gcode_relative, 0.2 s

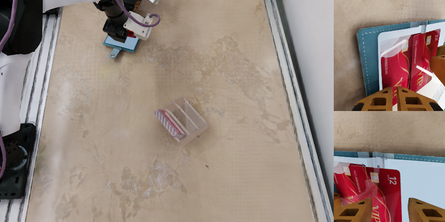R 270 107 31, 9 25 -96, -34 -90 -27, 33. L 278 191 23, -20 -65 -73, -22 -70 68, 0. Camera 382 -537 753, 2 44 -90, 100 -3 1

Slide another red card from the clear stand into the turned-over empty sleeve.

T1 G91 G1 X1.7 Y4.3 Z1.0 A1.1 B-0.8 C0.0 S33.7
T2 G91 G1 X0.0 Y0.6 Z0.0
